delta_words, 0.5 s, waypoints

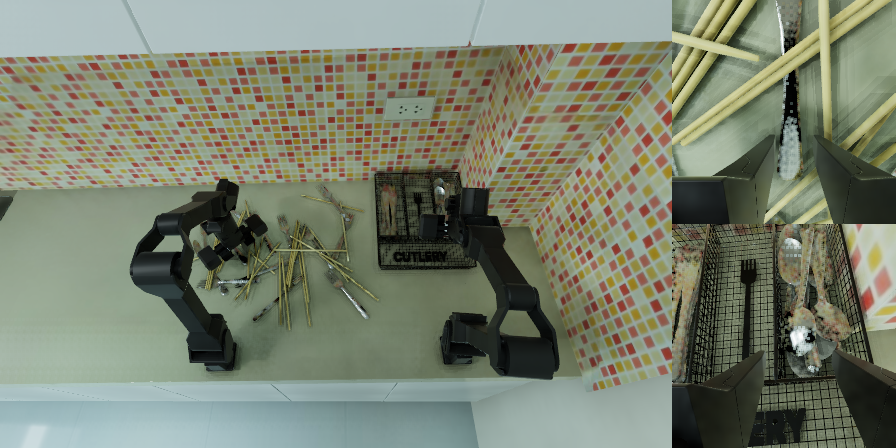R 280 804 500, 3 77 63, 100 3 -8, 45. L -294 883 464, 2 100 0, 75 -1 66, 25. Camera 896, -2 84 53, 100 3 0

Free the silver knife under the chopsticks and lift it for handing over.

R up 1 tipaway 0 open 1 L down 2 tipaway 0 close 22
